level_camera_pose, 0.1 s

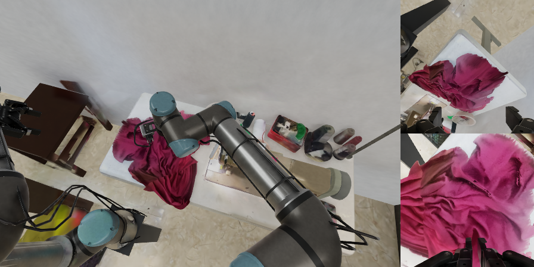R -138 799 382, -9 99 12, -35 -15 93, 12. L -573 654 369, 63 76 14, -40 17 90, 88. Camera 996, 0 89 45, 100 0 0
R466700346491599512465485593012 L357664342563576514460517590088

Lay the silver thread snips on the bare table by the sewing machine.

R468708343494600507464491593048
